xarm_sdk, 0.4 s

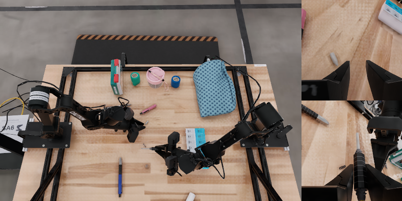R -86 -14 90, 36 86 -38, 74 -2 67, 13. L 34 58 45, 10 -84 -54, -84 -36 41, 18. Camera -305 5 1044, 43 1 -90, 0 -100 -1
right.set_servo_cartesian([-85.7, -13.9, 90.0, 119.4, -40.0, 137.5])
right.set_gripper_position(142)
left.set_servo_cartesian([34.1, 58.0, 45.3, 142.8, -47.7, -37.8])
left.set_gripper_position(186)

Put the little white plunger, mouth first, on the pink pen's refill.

right.set_servo_cartesian([-85.5, -13.7, 90.2, 119.4, -39.9, 137.5])
right.set_gripper_position(0)
left.set_servo_cartesian([40.4, 57.3, 41.2, 146.2, -48.7, -37.0])
left.set_gripper_position(194)
